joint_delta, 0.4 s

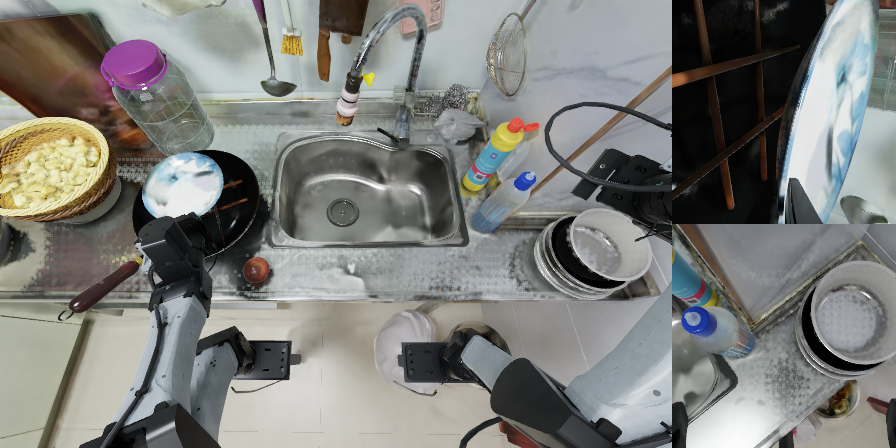R joints -37 73 100 -83 0 0, 217 -394 334, 45 -33 -83, -60 -80 0, 98. L joints 22 54 18 9 -1 -91, 289 351 125, 82 35 -46, 42 19 89, 6. Camera 4 8 709, 42 2 -91, 1 -100 -2

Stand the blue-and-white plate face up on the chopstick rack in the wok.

R500500500500500500501 L501503497501500507494
